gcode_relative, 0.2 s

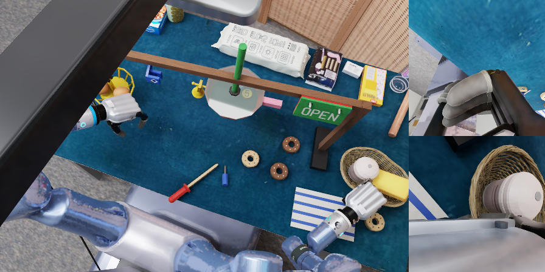R 385 -510 43, 53 5 -85, 77 -44 45, 3, tips -22 93 128, -26 115 127, -29 83 76, -47 87 73, -63 88 64. L 283 214 143, -34 -32 -89, 80 -59 -9, 43, tips 33 77 135, 38 139 133, 36 85 76, 53 87 71, 70 91 66. Camera 21 -129 1083, 32 13 -94, 36 -93 0

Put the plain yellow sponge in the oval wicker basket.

T1 G91 G1 X-0.1 Y-3.5 Z0.1 A0.0 B0.0 C0.0 S0.0
T2 G91 G1 X0.0 Y0.0 Z0.0 A0.0 B0.0 C0.0 S47.2
